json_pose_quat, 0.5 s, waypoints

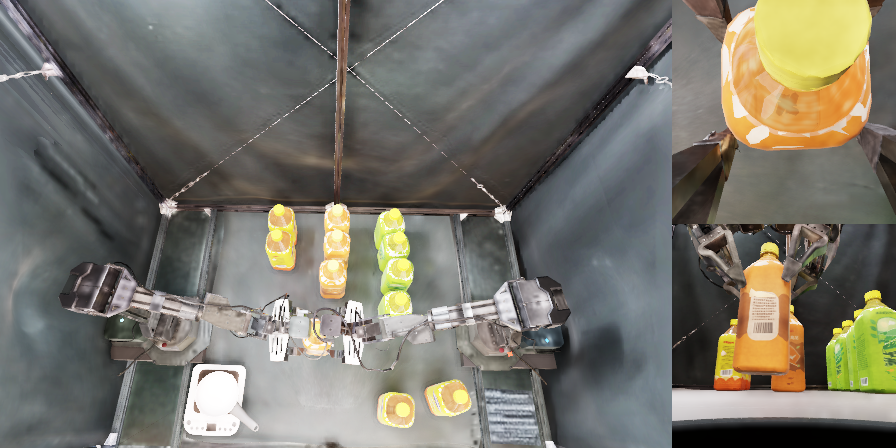R -32 10 173, 5 59 -80, 100 -7 1, 69. L -30 80 163, 1 -62 -78, 100 -2 3, 69. Camera -214 13 1251, 43 -1 -90, 1 -100 2
{"right": {"position": [-0.032, 0.010, 0.173], "rotation": [0.210, -0.692, -0.650, -0.231], "gripper": 0.069}, "left": {"position": [-0.030, 0.080, 0.163], "rotation": [0.238, 0.678, 0.657, -0.227], "gripper": 0.069}}

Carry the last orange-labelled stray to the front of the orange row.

{"right": {"position": [0.018, -0.017, 0.168], "rotation": [0.231, -0.674, -0.663, -0.228], "gripper": 0.052}, "left": {"position": [0.015, 0.047, 0.159], "rotation": [0.247, 0.655, 0.674, -0.235], "gripper": 0.052}}
